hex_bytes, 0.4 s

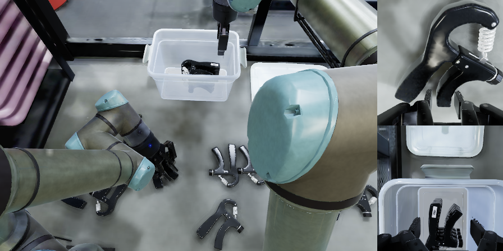R 96 562 611, 0 100 0, -7 0 -100, 74. L -77 743 225, 48 79 -38, 62 0 78, 35. Camera 765, -2 88 48, 100 2 0

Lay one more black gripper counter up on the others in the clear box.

8008008008008008002967FE7FA8058057FB807FFA
